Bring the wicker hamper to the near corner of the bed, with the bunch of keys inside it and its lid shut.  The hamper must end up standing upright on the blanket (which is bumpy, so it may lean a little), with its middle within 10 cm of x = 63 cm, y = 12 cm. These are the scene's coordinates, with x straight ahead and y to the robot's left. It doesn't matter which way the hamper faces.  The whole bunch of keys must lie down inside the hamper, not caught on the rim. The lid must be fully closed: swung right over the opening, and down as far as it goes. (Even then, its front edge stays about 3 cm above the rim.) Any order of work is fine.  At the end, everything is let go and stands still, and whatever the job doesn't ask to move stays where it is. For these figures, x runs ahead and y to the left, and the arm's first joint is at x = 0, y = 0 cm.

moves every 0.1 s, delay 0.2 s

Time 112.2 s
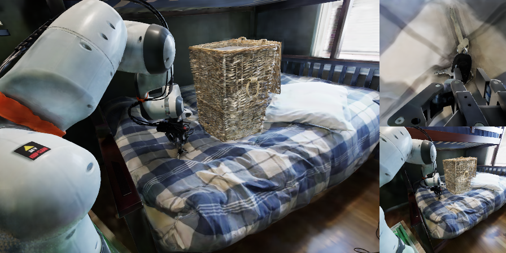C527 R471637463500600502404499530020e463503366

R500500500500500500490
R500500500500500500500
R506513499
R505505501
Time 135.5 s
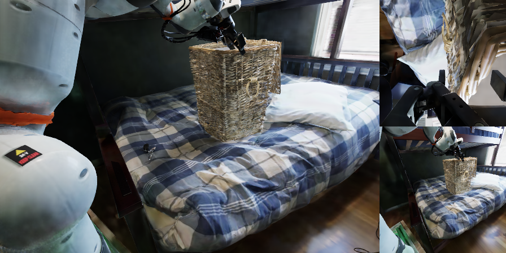C527 R555531475550581531457493590063e468478348

R511510510503499500460
R509503508504499500460
R507499506504499499460
R505497505503499499460
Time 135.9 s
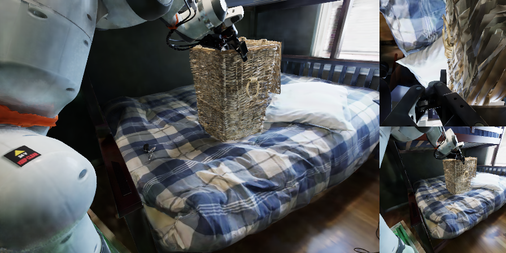C527 R557536477550581530457493590049e470482350

R505498503503499500462
R505499501502500500472
R505499500502500500479
R504499501502500500479
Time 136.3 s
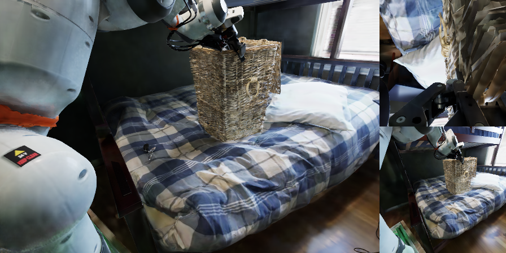C527 R557536478550581532457492590022e470483351

R504499501502499500479
R503500501
R501497501501499499490
R498495500499499499490
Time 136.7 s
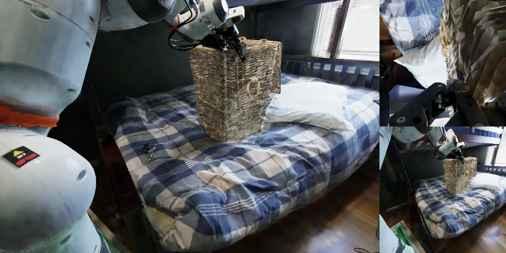C527 R558536478550581532457491590021e471483350

R494490499
R491485498497499499490
R487478496495499499490
R483470493493499499490
R477461490491500499490
R473451488489500498490
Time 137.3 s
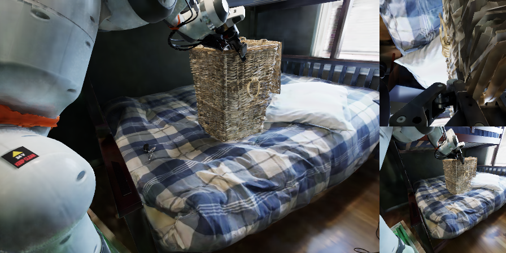C527 R558536477549581531457492590021e470483351

R469442484488501498490
R467436480488502498490
R466435474488503499490
R466435469488504499490
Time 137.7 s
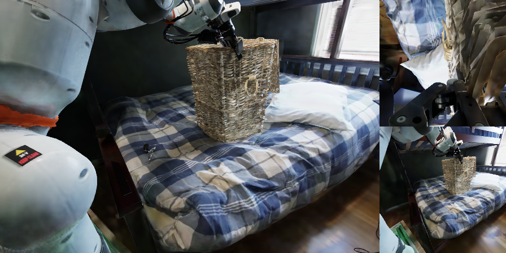C527 R550530475548585521458501591021e468483351

R466436464488505499490
R466437461489505499490
R466438458489506498490
R467439456490506498490
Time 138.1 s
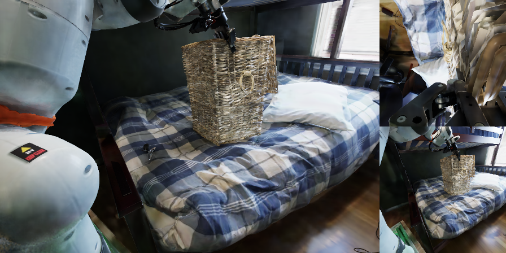C527 R543523470546588512461508592021e465481352

R466441454490506498490
R465442453491506498490
R467445449492506498490
R469448446493507498490
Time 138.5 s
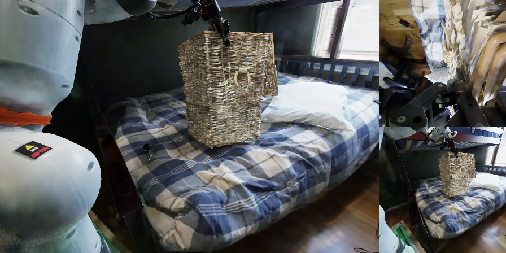C527 R535517461544590501464516592020e462478350

R478453453495506497490
R481457453496507496490
R483460454497507496490
R484462457498506496490
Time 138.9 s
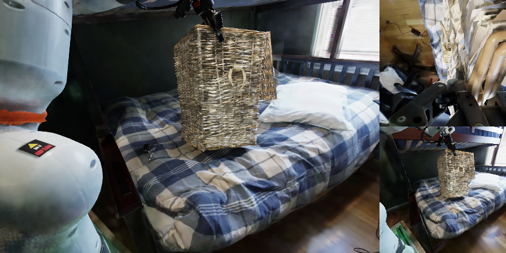C527 R529512453541591495466521592020e459474347

R485463457498506496490
R486463458498506496490
R486463460498505496490
R487463462498505495490
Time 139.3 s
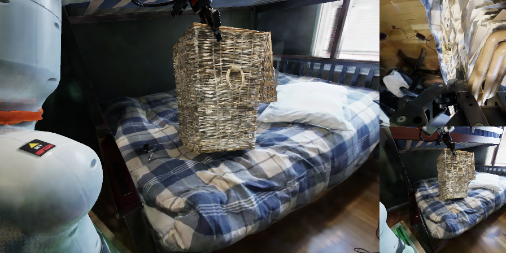C527 R527512448540591492468522592020e458470343

R489464467499504495490
R489464468499505495490
R490464468499505495490
R490464468499505495490
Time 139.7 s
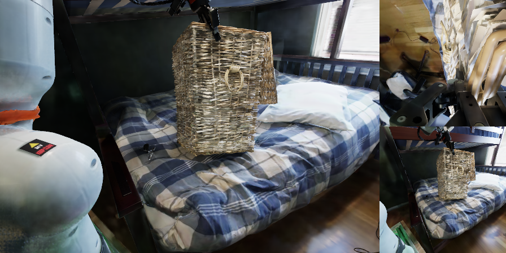C527 R525511444540591490469523592020e456468340

R490464468499504495490
R491464469499504495490
R492464472499504495490
R493465474499504495490
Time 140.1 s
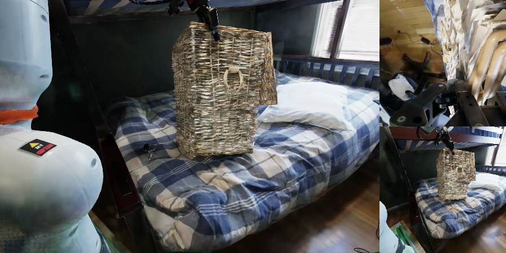C527 R524511443540591489470524592020e456467339

R494465475499504495490
R494465476499503495490
R494465476499503495490
R495466479500503495490
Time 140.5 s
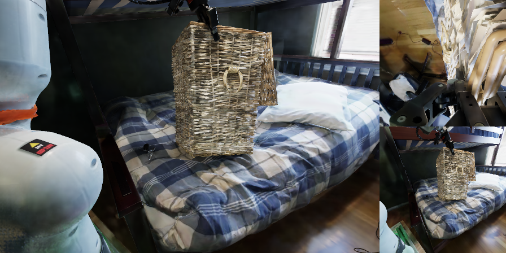C527 R524511441539591488470525592020e455466337

R497469484502502496490
R500477491503501497490
R501485500504500498490
R501494507503499499490
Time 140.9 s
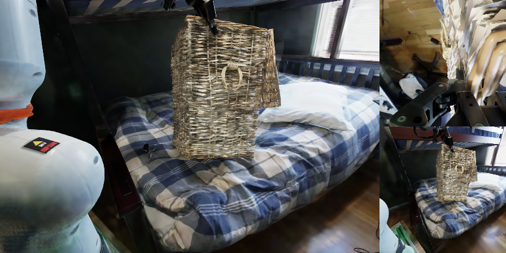C527 R522504434542589485474528592020e453464335

R501500511
R502502514
R502502514
R502502514
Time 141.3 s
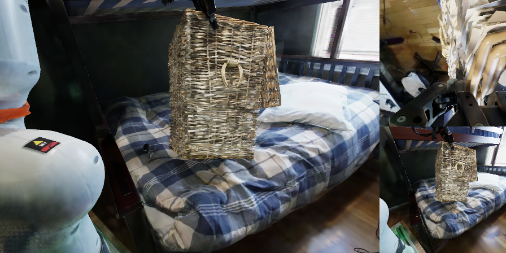C527 R522502433543589485474528593020e453462332

R503502513
R502502512
R501502509
R500502507
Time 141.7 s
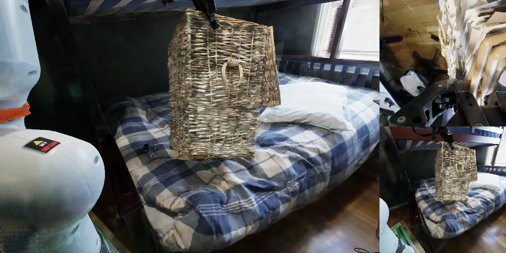C527 R523501435544589487474527593021e453463333

R500502504
R499503502
R499503501
R498503500
